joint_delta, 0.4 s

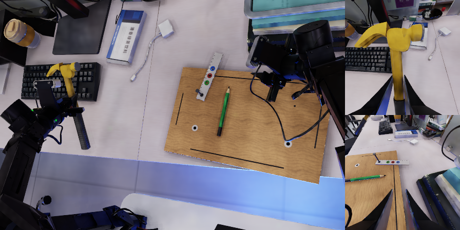R joints 18 124 82 -4 -47 -37, 447 -12 67, 19 84 -51, 97 -23 -1, 27. L joints 44 86 55 -14 24 32, 341 526 132, 72 13 -68, 8 -99 -12, 23. Camera 156 -177 830, 18 44 -88, 14 -90 -42

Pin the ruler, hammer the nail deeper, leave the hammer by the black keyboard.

R499496501506499500501 L569625635390422326477
